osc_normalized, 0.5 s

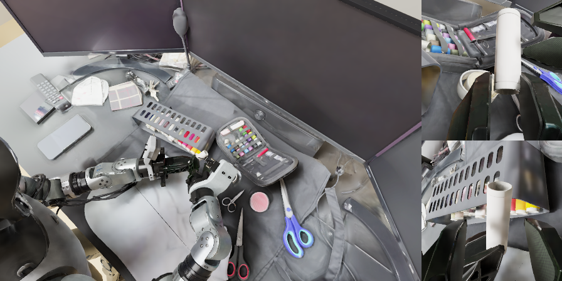R 350 -74 148, 60 69 -41, 25 -65 -72, 36. L 339 -46 121, 76 -65 2, -60 -69 41, 16. Camera 177 -276 781, 33 31 -89, 67 -74 -1

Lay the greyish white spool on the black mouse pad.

[0.050, 0.056, -0.032, 0.003, 0.005, -0.019, 0.12, 0.000, 0.000, 0.000, 0.000, 0.000, 0.000, 0.76]
